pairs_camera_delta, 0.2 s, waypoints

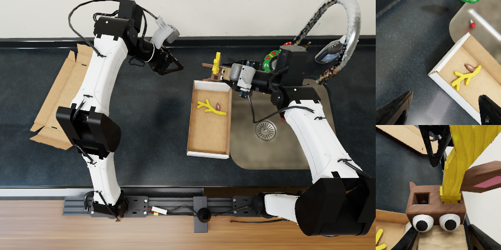R 113 -155 614, -83 -30 47, 15 -93 -34, 42. L -45 -208 668, 72 10 69, 44 70 -56, 66. Camera 780, -1 -26 -96

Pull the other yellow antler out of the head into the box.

R: position x=+0 y=+0 z=+0 rotation rx=-0.1 ry=+0.0 rz=+0.0 grip=-7 | L: position x=+16 y=+2 z=-61 rotation rx=+12.8 ry=+9.2 rz=+7.2 grip=+1
